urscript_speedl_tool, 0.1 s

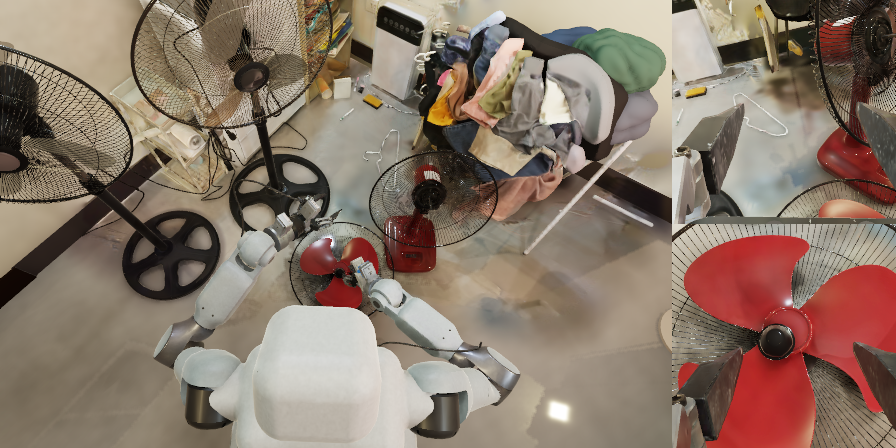R 78 1302 438, -31 79 54, 85 -2 52, 70. L 4 970 547, 69 30 66, 66 14 -74, 69. Camera 1505, 1 90 44, 100 -1 0

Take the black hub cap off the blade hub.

speedl(in_tool([-0.038, -0.053, 0.096, 0.17, -0.31, -0.05]), a=5) # right
rq_move(93) # right
speedl(in_tool([0.064, 0.024, 0.078, -0.30, -0.07, 0.07]), a=5) # left
rq_move(97) # left
